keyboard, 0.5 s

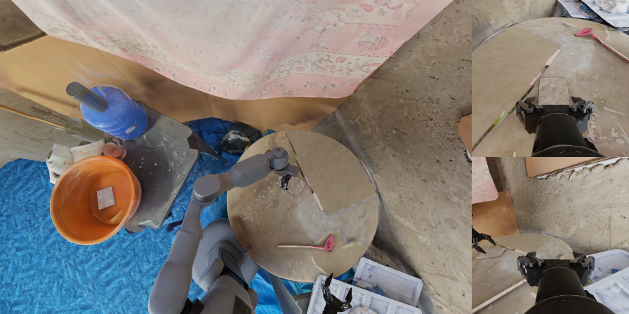R 484 982 -405, 58 27 77, 79 5 -61, 102. L 316 1116 50, 46 83 -32, -56 0 -83, 101. Camera 1198, -1 98 17, 100 1 0

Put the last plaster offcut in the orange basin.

L> a2 f7 s3
